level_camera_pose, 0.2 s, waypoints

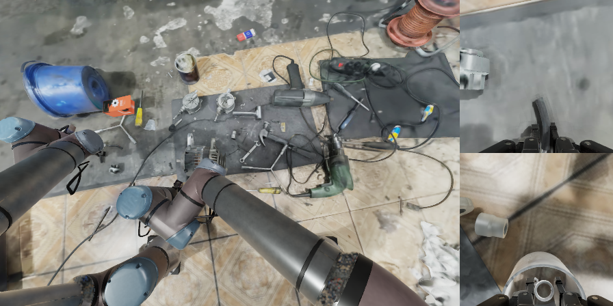R -224 688 -29, 0 100 0, -41 0 -91, 24. L -617 721 166, 0 100 0, -100 0 1, 13. Camera 739, -1 97 23, 100 1 0
R444672243500600500459500409024 L346680291500600500400500501013

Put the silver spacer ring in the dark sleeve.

R444670243502600499459500409034 L346680291500600500400500501000
